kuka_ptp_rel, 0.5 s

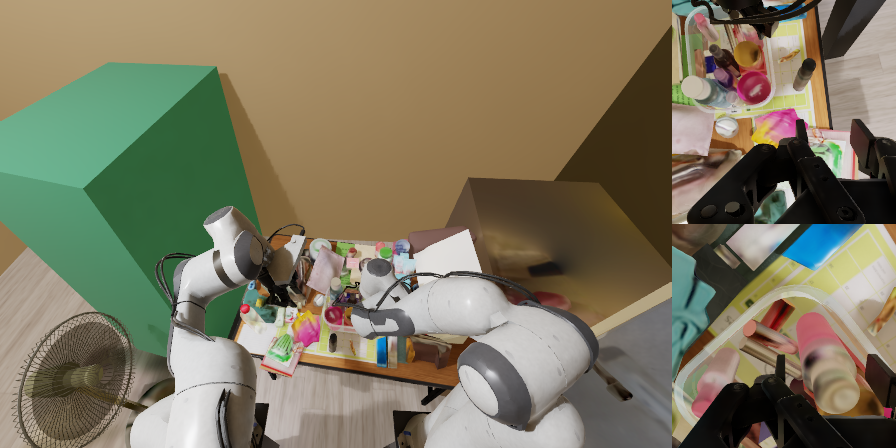R joints 49 -7 -22 -157 -6 151 -14, 347 -114 102, 0 0 -100, -71 70 0, 63. L joints 28 -53 -31 -147 -48 88 -66, 286 118 352, -9 -43 -90, -98 20 0, 39. Camera -102 -3 1123, 66 2 -75, 5 -100 2

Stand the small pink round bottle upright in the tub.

R: PTP_REL {A1 -0.58, A2 -3.76, A3 0.42, A4 0.57, A5 -1.62, A6 -4.17, A7 1.19}
R: GRIP(62.4)
L: GRIP(39.7)
